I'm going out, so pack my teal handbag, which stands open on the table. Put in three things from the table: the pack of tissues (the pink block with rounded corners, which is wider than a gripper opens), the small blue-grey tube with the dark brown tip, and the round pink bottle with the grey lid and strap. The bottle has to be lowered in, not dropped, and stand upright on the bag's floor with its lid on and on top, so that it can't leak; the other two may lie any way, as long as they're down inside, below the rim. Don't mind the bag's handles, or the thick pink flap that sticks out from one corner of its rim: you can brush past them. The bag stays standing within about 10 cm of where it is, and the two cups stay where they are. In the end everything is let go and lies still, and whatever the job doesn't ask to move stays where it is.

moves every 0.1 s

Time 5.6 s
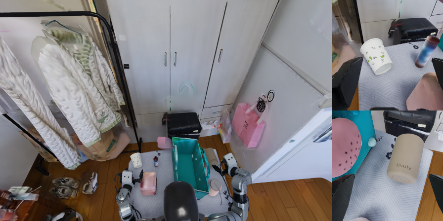C548 R578719354460561568589507546082e588712291 L459721345517530594599495484082e463732273

L504499504498503503500
L508499509497507506500
L515500516493513511488
L520502520491516514487
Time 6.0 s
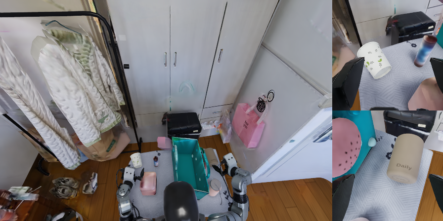C548 R578719354460561568589507546082e588712291 L462720349523535591596504474075e458728278

L523504523489518516483
L525509523487519516489
L525512521485519517494
L526514519483518517500
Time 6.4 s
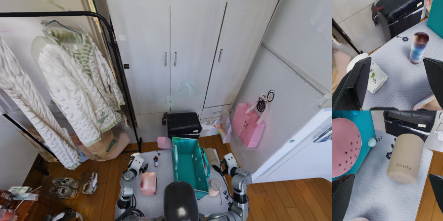C548 R578719354460561568589507546082e588712291 L471721358534553577585517451062e450718290

L525514516481517517500
L523514514479517517500
L518517508476517515500
L514516504475519513500
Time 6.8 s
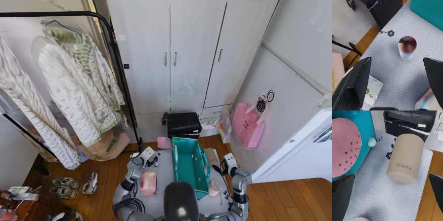C548 R578719354460561568589507546082e588712291 L480724363538576553568516428061e450703303

L506516501480520504500e504467516
L499513502487521496500
L497509501494517490500
L500501503500514489500
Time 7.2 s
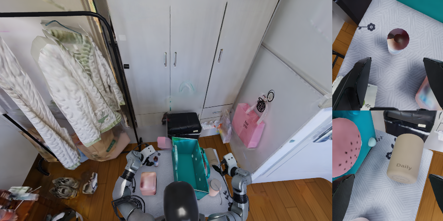C548 R578719354460561568589507546082e588712291 L481730363550581529549501413061e451697306

L501495503503507492500
L500493503502502496500
L501491504502500497500
L499490505503500498500
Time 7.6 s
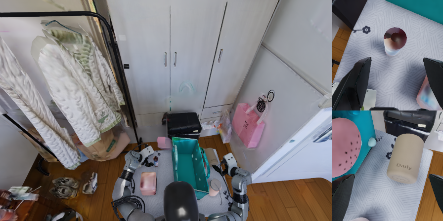C548 R578719354460561568589507546082e588712291 L481731362555579526545499411061e451698306

L500490505503500498500
L501490504503500498500
L500491504
L500494503
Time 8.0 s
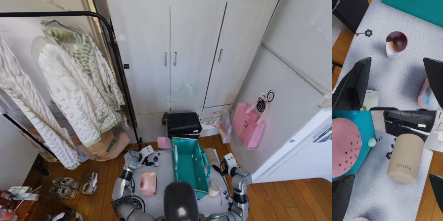C548 R578719354460561568589507546082e588712291 L481730363556578528545500411061e451697306

L499497502
hold
hold
hold
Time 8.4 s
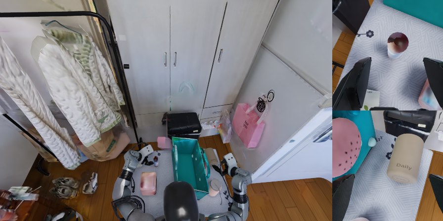C548 R578719354460561568589507546082e588712291 L481729363556578529545500411061e451697306

hold
L506507503
L511514505
L510514505
L508515503
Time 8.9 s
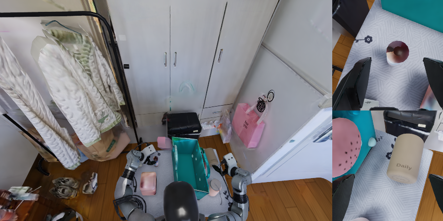C548 R578719354460561568589507546082e588712291 L484731365558577529545500410061e453699307

L507516502
L508516502
L506514501
L505513501
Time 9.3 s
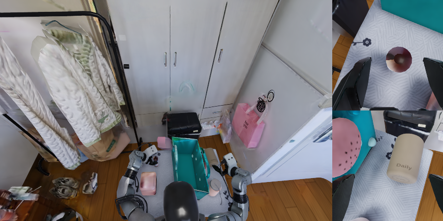C548 R578719354460561568589507546082e588712291 L487735366557577529545500411061e454700308

L505512500
L505512500
L504512500
L504511500
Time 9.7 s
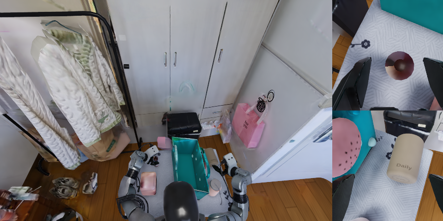C548 R578719354460561568589507546082e588712291 L489737367557577529545500411061e456701309

L503509499499500502460
L501507498499500502460
L501506498499500502460
L501506497499501501472
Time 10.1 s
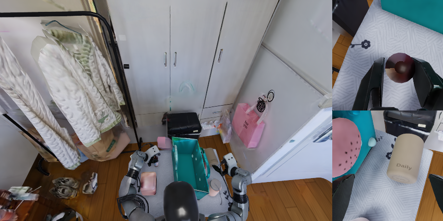C548 R578719354460561568589507546082e588712291 L489737367557577529545500411030e456702309

L501506497499501501472
L501506497499501501472
L501505497
L501505498
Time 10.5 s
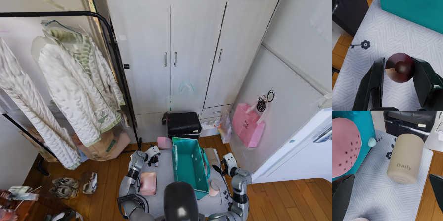C548 R578719354460561568589507546082e588712291 L489737367557577529545501411030e456702309

L500505498
L500505498
L500504498
L500504498
L500504498
L500504498
L500499498499500499490
L500494498500500497490
L499479496503501489490
L498466496507501482490
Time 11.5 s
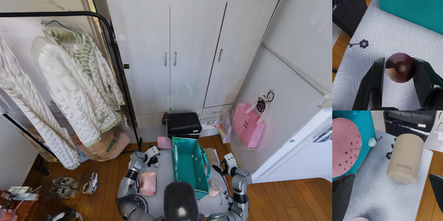C548 R578719354460561568589507546082e588712291 L488736366560574530545499411030e454702307

L502445495512501473490
L506434493514500468490
L509430493514498469490
L510433494512497472490
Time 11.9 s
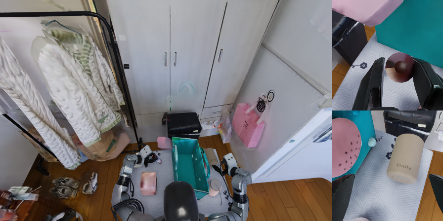C548 R578719354460561568589507546082e588712291 L489719363579547539546496411030e448704301

L510437496509496477490
L508444497506496481490
L507448498505495484490
L508450500505494486490
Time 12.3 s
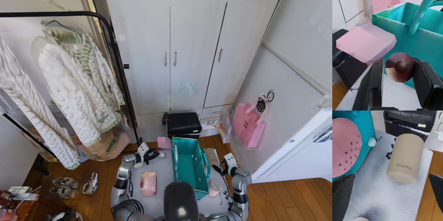C548 R578719354460561568589507546082e588712291 L492702363584527547551492414030e448704300

L511450501504494487490
L513450502503494488490
L515457503502494489490e516497518
L517463504501494491490e519497519
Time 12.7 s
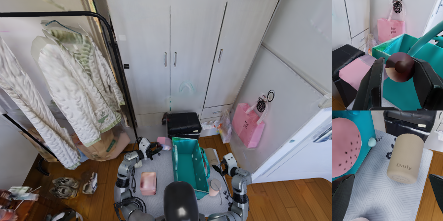C548 R578719354460561568589507546082e588712291 L498687365583514554556487418030e451703305

L519472506499494494490
L519476508498494497490
L523485507496495499490
L523491508496495501490
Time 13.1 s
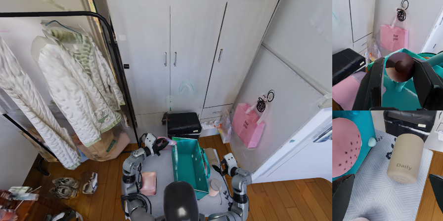C548 R578719354460561568589507546082e588712291 L505681368579514560561482423030e459701311

L525499508495495503490
L525503510494494504490
L528512510492494507490
L529518511492494509490
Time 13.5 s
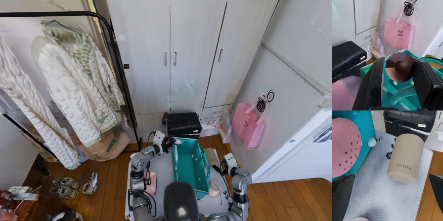C548 R578719354460561568589507546082e588712291 L513683371574521563567479429030e467699316

L529524512491493511490e522492508
L528528514491491513490e523491506
L530531511490492513490
L531532509491492513490
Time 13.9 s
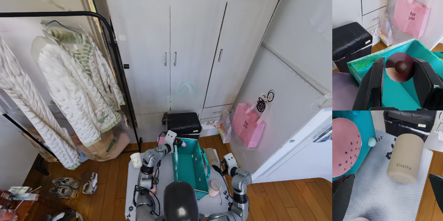C548 R578719354460561568589507546082e588712291 L525696376563543565577481439030e477697319

L527534509491490515490
L523534509492488516490
L518535507493488515490
L515536505494489514490
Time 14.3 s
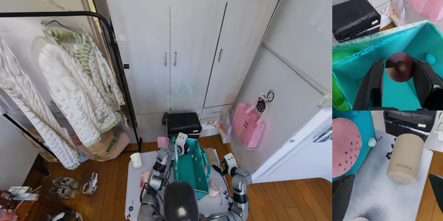C548 R578719354460561568589507546082e588712291 L534710377546561565586487450030e489696319

L507535506494489513490
L505534505495489512490
L500534504495490511490
L498533504496490510490
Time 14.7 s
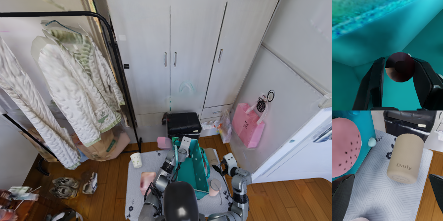C548 R578719354460561568589507546082e588712291 L535725378529573562592495462030e496696317

L496530504498492508490
L496527504499493506490
L497518504500495504490
L499514503500497503490
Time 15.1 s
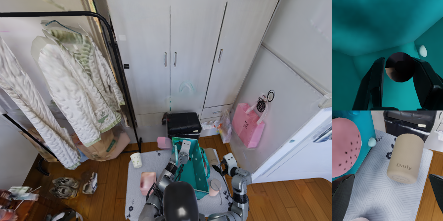C548 R578719354460561568589507546082e588712291 L534736378519578560595499470030e499696316

L500503504
L500498503
L500498502
L500498501
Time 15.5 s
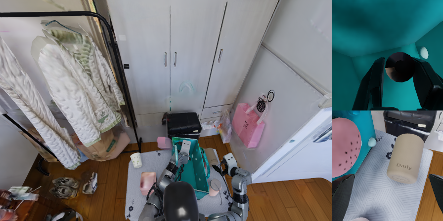C548 R578719354460561568589507546082e588712291 L534736378519577561596499471030e500696316

L500498501
L500498501
L500498501
L501498501
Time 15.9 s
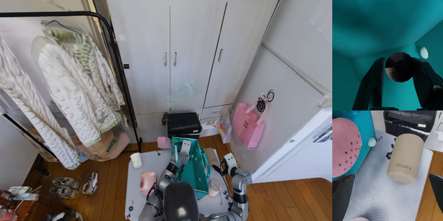C548 R578719354460561568589507546082e588712291 L534736378519577561595500470030e500696316

hold
hold
hold
hold
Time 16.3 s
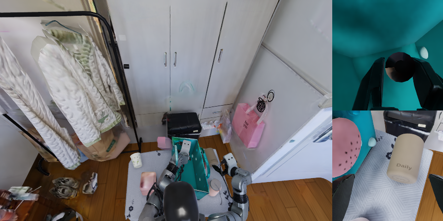C548 R578719354460561568589507546082e588712291 L534736378519577561595500470030e500696316

L500499501500500500522
L500499500500500500522
L500499500500500500518
L501498500
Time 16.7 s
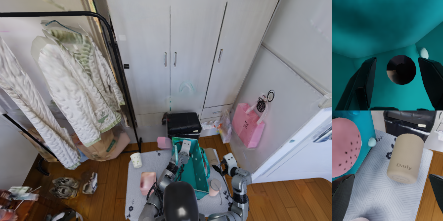C548 R578719354460561568589507546082e588712291 L534736379519577561595501470049e500695316

hold
hold
hold
R498502500504499498500 L499498499
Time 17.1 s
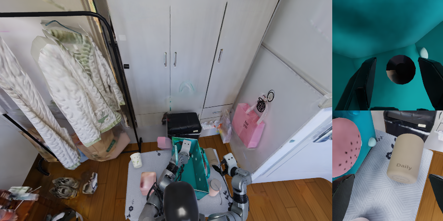C548 R578719354460561568589507546082e588712291 L534736378519577561595501470049e500695316

R497503499508498495500 L499495499
R496503499515497491492 L500486497502500499500
R497501500520498488492 L499480496503501499500e494508501
R495499499523498487491 L501472496505502498500
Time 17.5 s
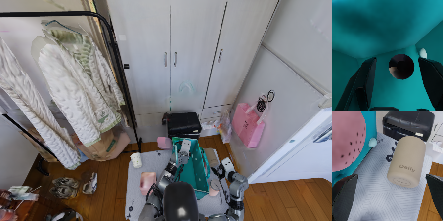C548 R575723353461553576587494549074e582720284 L533731378518575564595503470049e498697316

R494496498524497487495e480521471 L501467497506503498500
R494494495523497490492e480517470 L500466498506503498500
R491490493523496492494 L500465498507503497500
R488487490523496495491 L498464498508503497500
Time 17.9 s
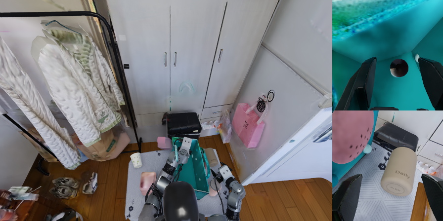C548 R574724351464536586585474546064e575727273 L533720377521569569594505467049e497698317

R487485486523497496494 L498459500510503495500
R487481480522497500490 L494460500511503495500
R485477475521496502493 L492459501512504493500
R485471470519495505489 L488462500513505492500
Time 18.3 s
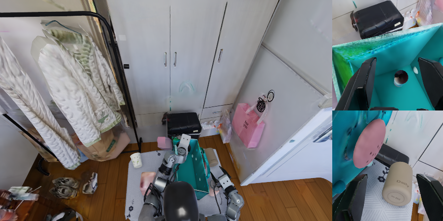C548 R571719343462514592585466540052e566729264 L530706378526557578593505465049e493698318

R484469467516494508492 L483469500513504492500
R484465468512492511495 L480476498512505491500
R485463470510490513500 L479480497512506491500
R485462475506489515500 L477488493509506491493
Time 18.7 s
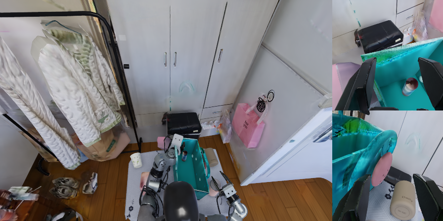C548 R567707333455496589586472543046e563729258 L522698378534543584592503461049e484703317

R486462479503488516500 L476492491508506491493e462516494
R486465487499488515500 L475498488506506491489e461517491
R488468494496489514500 L475502487505506491492
R487476502492492512500e535486503 L480505483502506491489
